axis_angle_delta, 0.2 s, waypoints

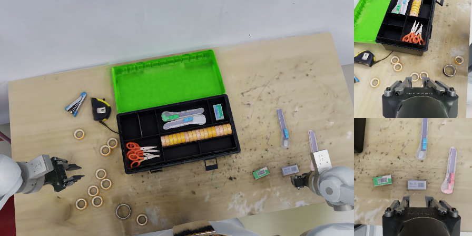R 181 -380 66, 21 0 -98, 3 -100 0, 35. L 307 273 177, 10 -44 -89, -98 -20 0, 23. Camera 95 28 1340, 26 -5 -96, -19 -98 0

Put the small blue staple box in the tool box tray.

right position: 0.2 0.0 0.0; rotation: 0.84 -0.48 -0.25 0.2; gripper: 3.8
left position: 0.0 0.0 0.0; rotation: -0.64 0.62 0.45 0.1; gripper: 2.2
